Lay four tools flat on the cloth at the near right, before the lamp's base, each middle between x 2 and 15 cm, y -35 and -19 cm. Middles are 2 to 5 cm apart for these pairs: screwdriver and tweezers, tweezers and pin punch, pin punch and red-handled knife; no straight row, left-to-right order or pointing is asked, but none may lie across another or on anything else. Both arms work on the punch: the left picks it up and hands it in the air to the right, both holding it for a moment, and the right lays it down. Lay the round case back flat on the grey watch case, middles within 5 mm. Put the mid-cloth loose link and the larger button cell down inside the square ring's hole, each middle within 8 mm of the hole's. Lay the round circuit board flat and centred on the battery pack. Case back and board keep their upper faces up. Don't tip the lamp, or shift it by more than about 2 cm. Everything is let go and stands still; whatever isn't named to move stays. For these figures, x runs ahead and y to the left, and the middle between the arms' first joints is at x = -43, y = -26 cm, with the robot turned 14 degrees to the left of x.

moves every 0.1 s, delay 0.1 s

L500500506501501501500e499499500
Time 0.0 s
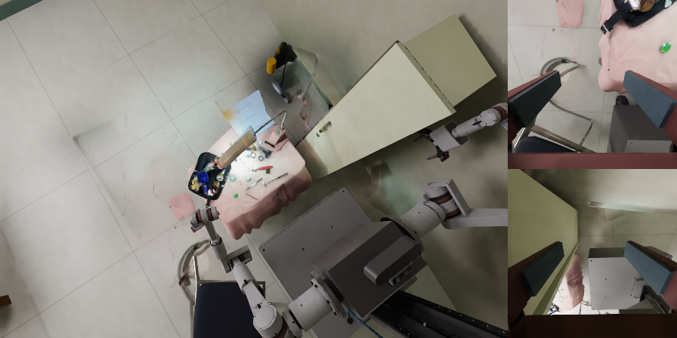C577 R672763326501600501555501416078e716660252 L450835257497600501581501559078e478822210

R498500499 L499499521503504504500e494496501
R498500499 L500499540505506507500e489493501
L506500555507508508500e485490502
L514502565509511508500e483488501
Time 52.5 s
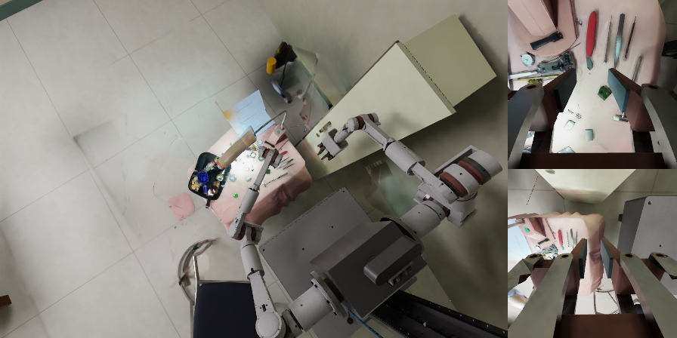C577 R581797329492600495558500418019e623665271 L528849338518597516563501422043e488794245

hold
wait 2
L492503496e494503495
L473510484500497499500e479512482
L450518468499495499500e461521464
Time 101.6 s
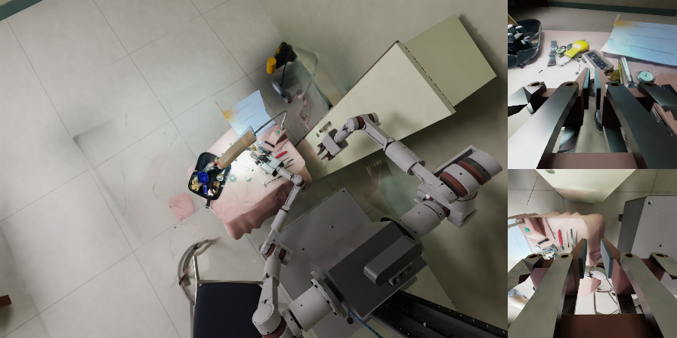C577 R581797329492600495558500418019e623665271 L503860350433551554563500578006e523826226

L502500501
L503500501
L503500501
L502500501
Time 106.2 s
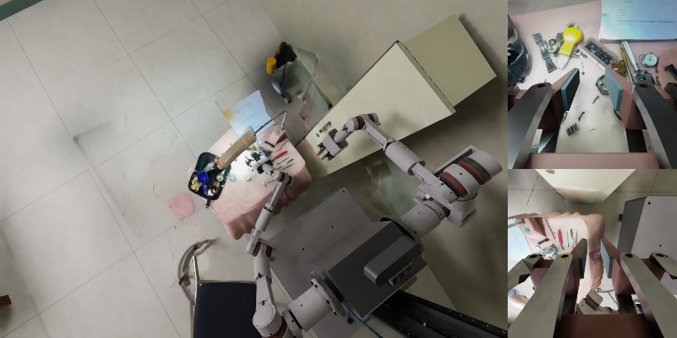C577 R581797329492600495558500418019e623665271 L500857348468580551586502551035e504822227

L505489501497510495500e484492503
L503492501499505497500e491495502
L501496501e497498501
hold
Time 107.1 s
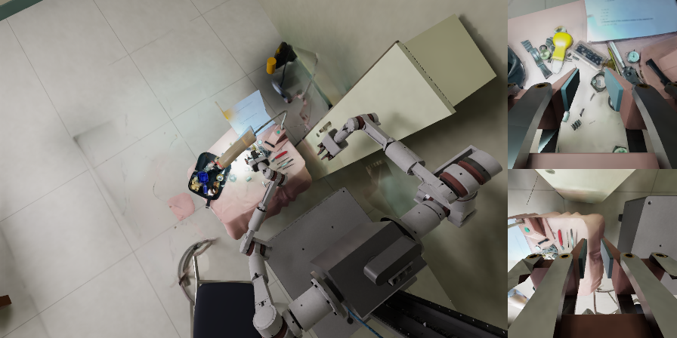C577 R581797329492600495558500418019e623665271 L501855348475582552590499544027e499820228

L500503500499500500490
L501503501
L500502501e493497500
L500502501e492497500
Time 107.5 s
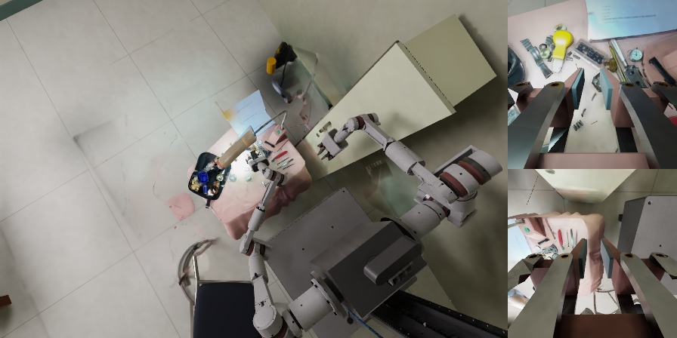C577 R581797329492600495558500418019e623665271 L501856348475582551590499544021e498820228

L500502500
L500502500
L500503501
L501502501
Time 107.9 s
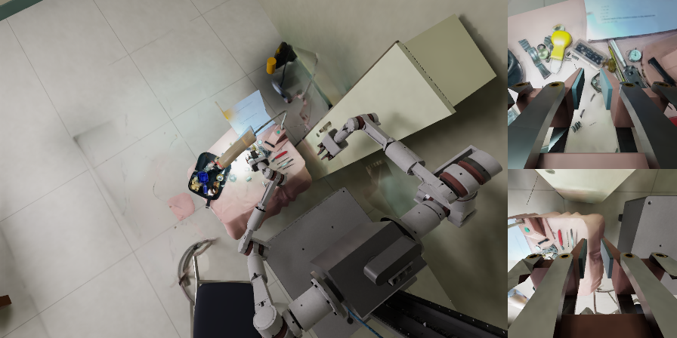C577 R581797329492600495558500418019e623665271 L501856349475582551590500544021e497819228

L501502500
L500503500
L500503500
L501503501
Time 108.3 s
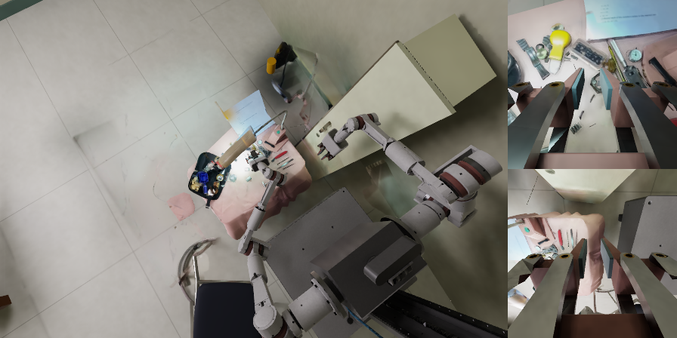C577 R581797329492600495558500418019e623665271 L501857349475582552590500544021e497819228

L501503501
L500502500
L500502500
L501502501
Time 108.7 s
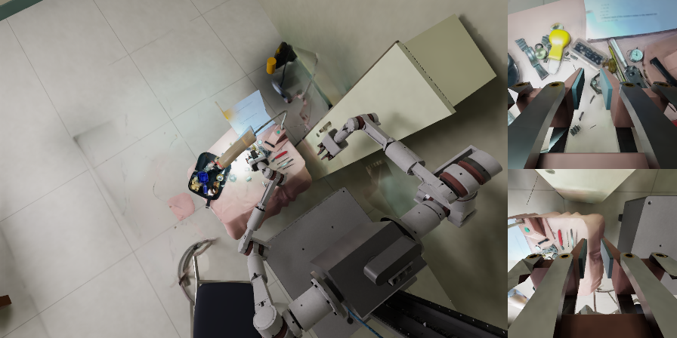C577 R581797329492600495558500418019e623665271 L501857349475582552590500544021e497819228

L501502501
L500502501
L500502500
L500502500
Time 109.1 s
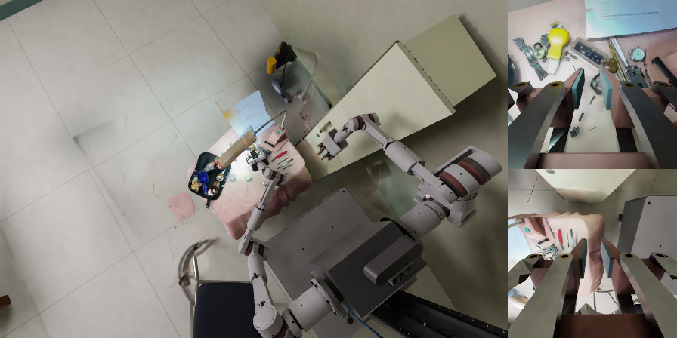C577 R581797329492600495558500418019e623665271 L501858349475582552590500544021e497820228

L500503500
L501503500
L501502500
L500502500
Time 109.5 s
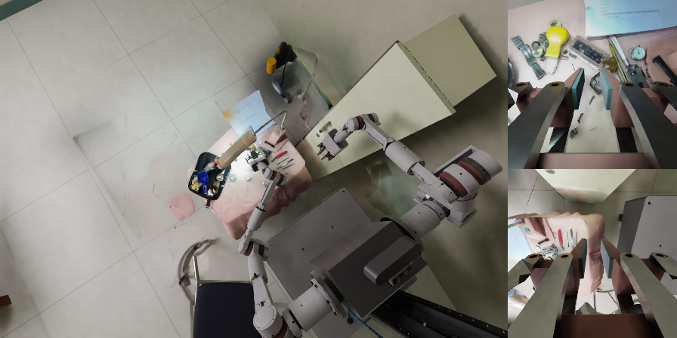C577 R581797329492600495558500418019e623665271 L501859349475582552590500544021e497820228

L500503500
L500503500
hold
L500502500
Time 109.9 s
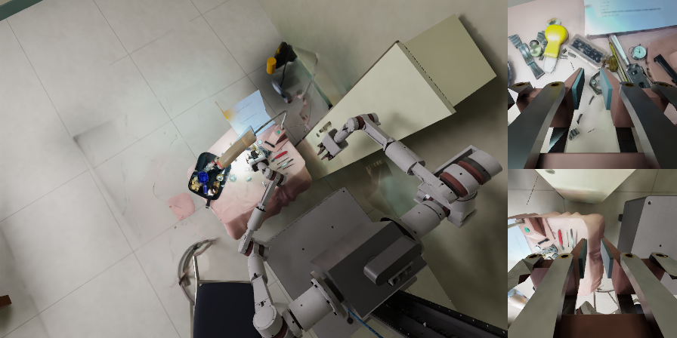C577 R581797329492600495558500418019e623665271 L501860350475582552590500544021e498820228

L501502500
L501502500
hold
hold
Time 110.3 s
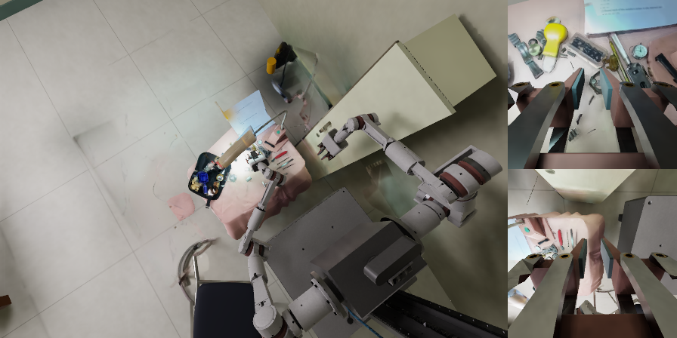C577 R581797329492600495558500418019e623665271 L501861350475582552590500544021e498820227

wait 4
L500501500
L500502500
hold
L500502499
L500503499
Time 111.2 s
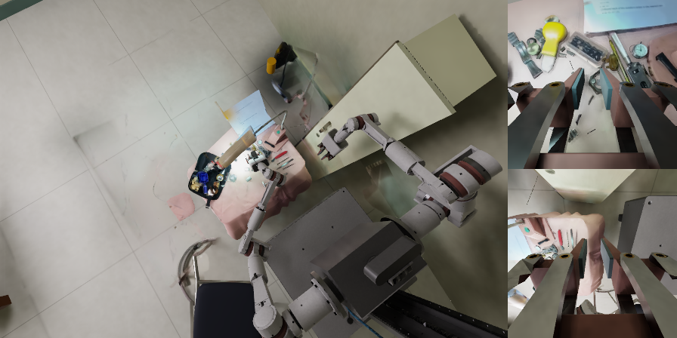C577 R581797329492600495558500418019e623665271 L501862349475582552590500544021e498820227

hold
hold
hold
L500500500500500500486
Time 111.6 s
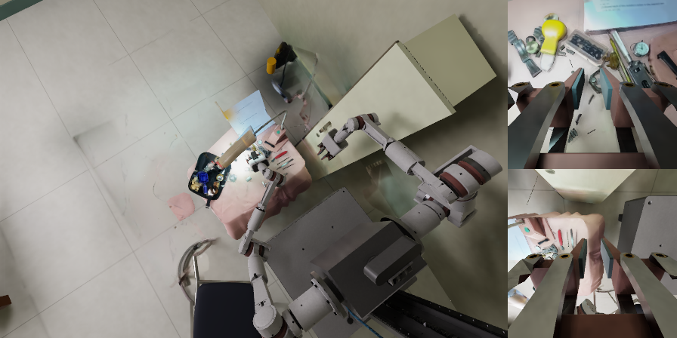C577 R581797329492600495558500418019e623665271 L501862349475582552590500544021e498821227

L500500500500500500486
L500500500500500500492
hold
hold
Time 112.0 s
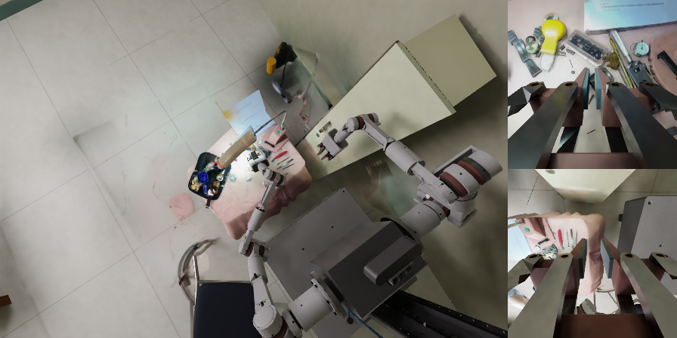C577 R581797329492600495558500418019e623665271 L501862349475582552590500544007e498821227

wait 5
L499497501
L499493501
L500492501
L500493501
L500496501
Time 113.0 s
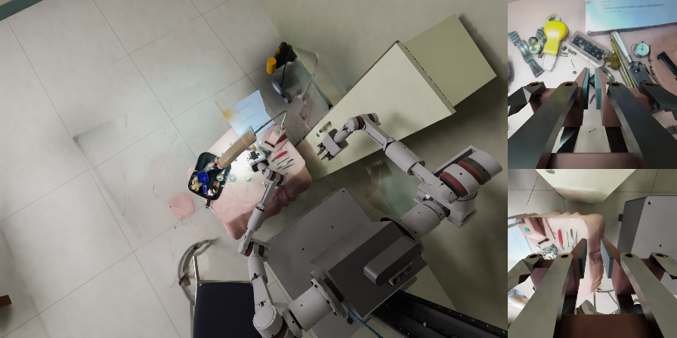C577 R581797329492600495558500418019e623665271 L501860349475582551590500544007e498820227

hold
hold
hold
L502500501
L504500502
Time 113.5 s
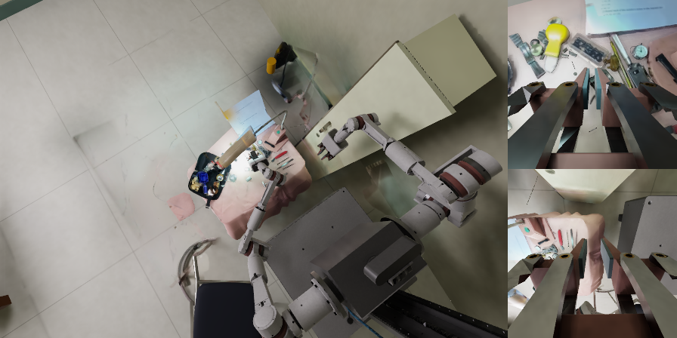C577 R581797329492600495558500418019e623665271 L501860350475582551590500544007e498820228

L504500502
L503500501
L503500501
L503500501
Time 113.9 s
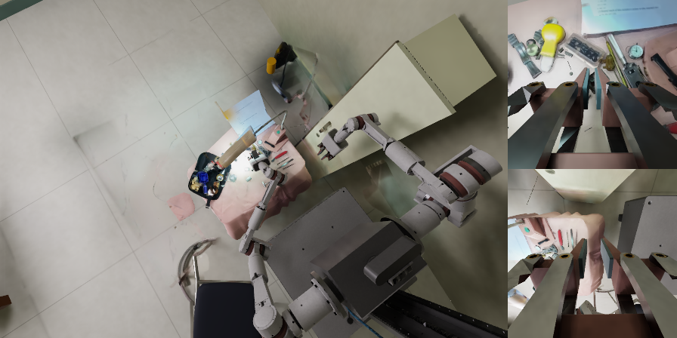C577 R581797329492600495558500418019e623665271 L503860350475582551590500544007e499820228

L502500501
L502500501
L502500501
L502500501
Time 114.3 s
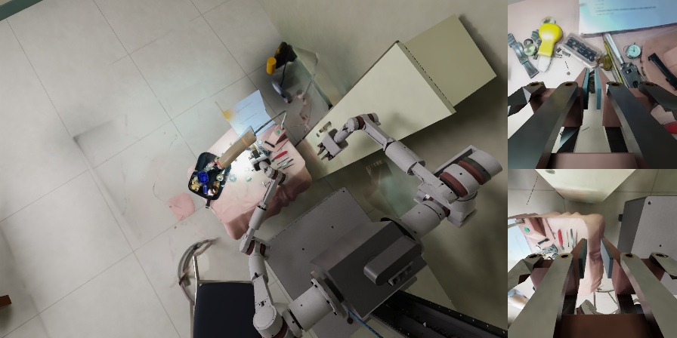C577 R581797329492600495558500418019e623665271 L503860350475582551590500544007e499819229

L502500501
L503500501
L503500501
L502500501
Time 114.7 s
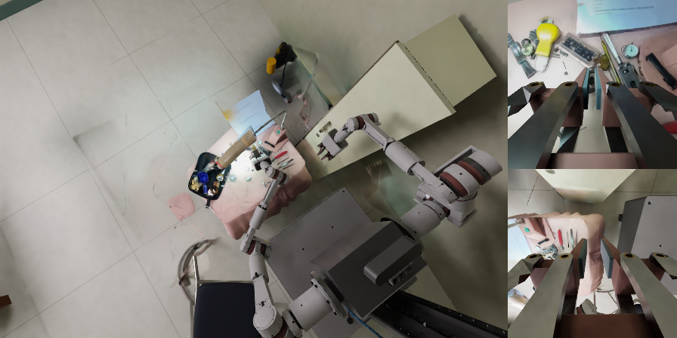C577 R581797329492600495558500418019e623665271 L505860351475582551590500544007e500819229

hold
L502500501
L502500501
L502500500
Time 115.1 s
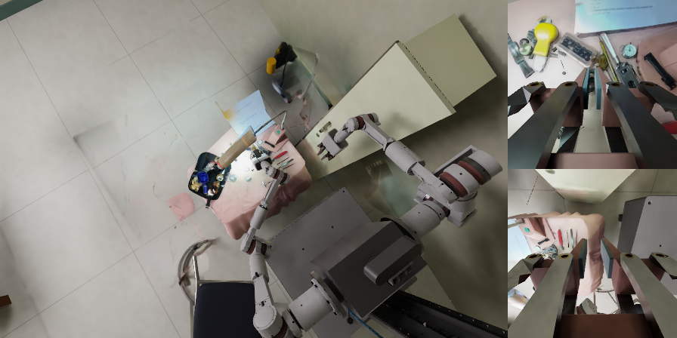C577 R581797329492600495558500418019e623665271 L505860351475582551590500544007e500819230

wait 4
L500500501
hold
hold
hold
L500500500500500500508
L501500500500500500508
L501500500500500500506
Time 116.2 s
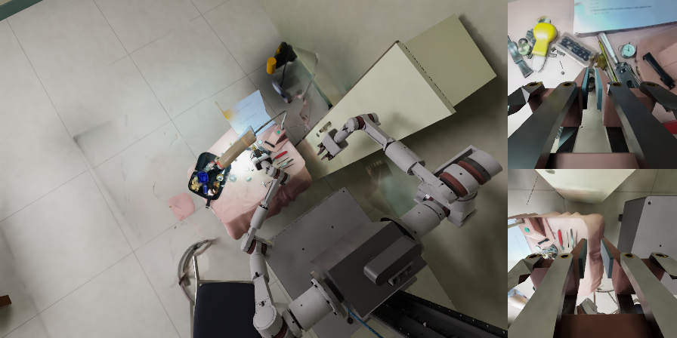C577 R581797329492600495558500418019e623665271 L506860351475582551590500544013e501819230

hold
hold
hold
L500496499500500500523
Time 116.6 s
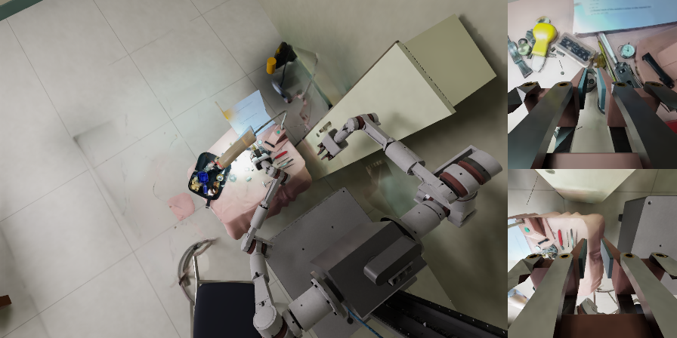C577 R581797329492600495558500418019e623665271 L506860351475582551590500544013e501819230

L499493497500500500523
L499491496500500500515
L499490495
L499494497
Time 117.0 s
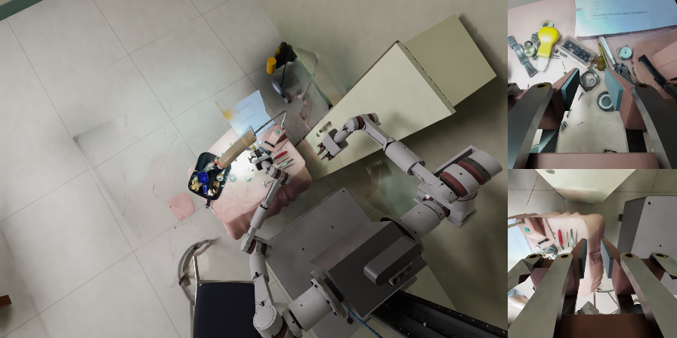C577 R581797329492600495558500418019e623665271 L506856350475582551590499544035e500819230

hold
hold
hold
hold
L503492495500500500535
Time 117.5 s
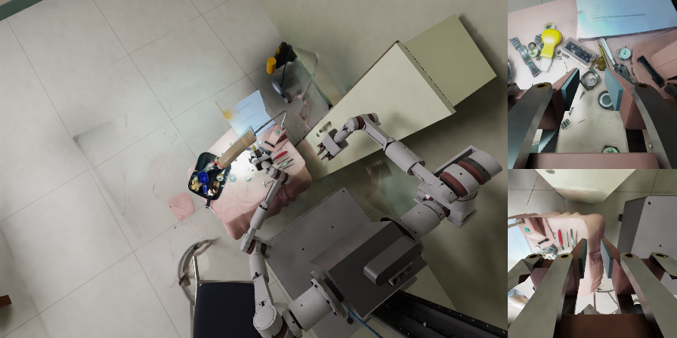C577 R581797329492600495558500418019e623665271 L506856350475582551590499544035e500819230

L506484490500500500535
L508481488501500500524
L509479487501500500507
L506487494
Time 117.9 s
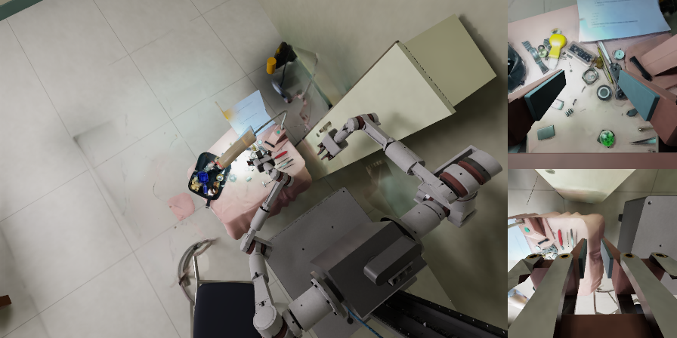C577 R581797329492600495558500418019e623665271 L508847345475582552590500544069e500819230

L502497500
hold
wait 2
L507499494499501500500e505502500
L526495479497503500500e519508497
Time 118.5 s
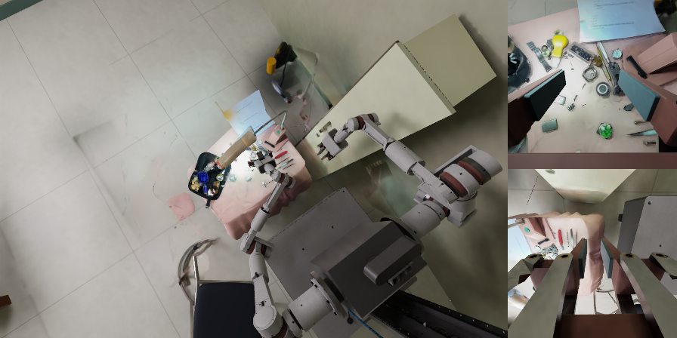C577 R581797329492600495558500418019e623665271 L509846343475582551590500544069e503820229

L545488463495505499500e535514495
L552483451494505497500e546516492
L548481448494504496500e547514491
L538484454495503495500e540510492
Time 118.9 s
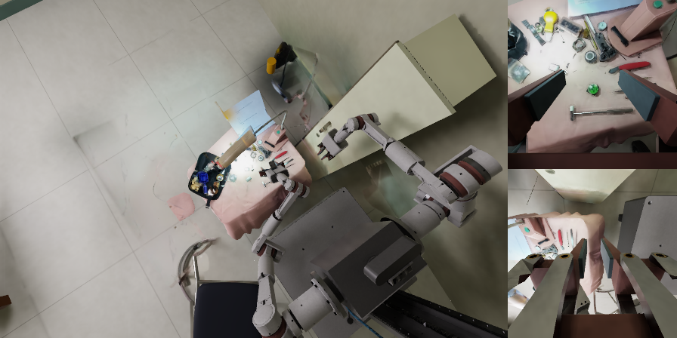C577 R581797329492600495558500418019e623665271 L528840323480587545592502538069e516825227

L523489471497502496500e526505495
L509496489e511501499
L502499498
hold
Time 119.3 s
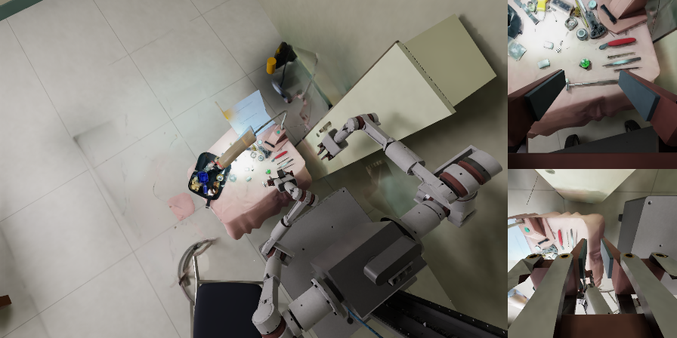C577 R581797329492600495558500418019e623665271 L534837316484589543593499537069e524827225

hold
hold
hold
hold
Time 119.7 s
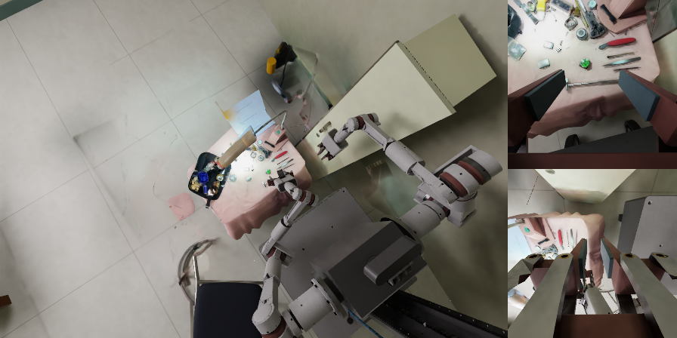C577 R581797329492600495558500418019e623665271 L534837316484589543593499536069e524827225

hold
hold
hold
hold
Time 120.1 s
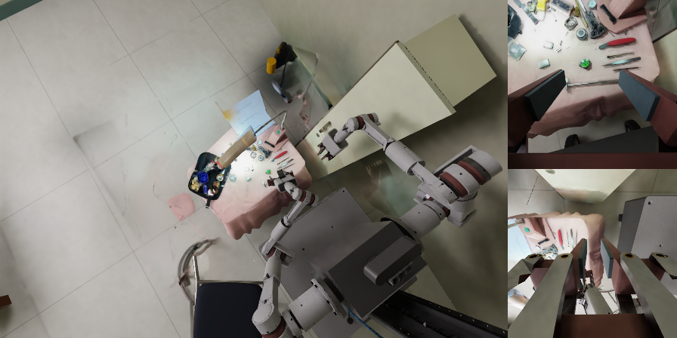C577 R581797329492600495558500418019e623665271 L534837316484589543593499536069e524827225

hold
hold
hold
hold
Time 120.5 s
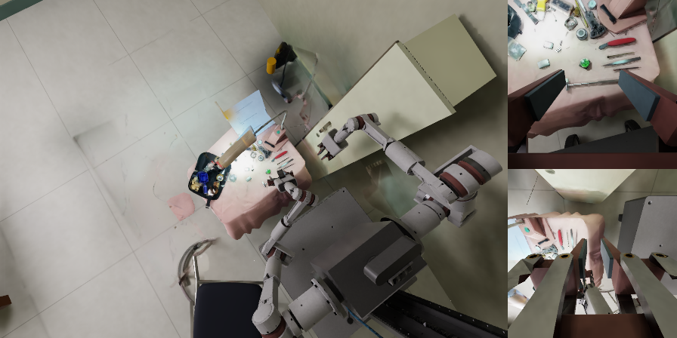C577 R581797329492600495558500418019e623665271 L534837316484589543593499536069e524827225

done
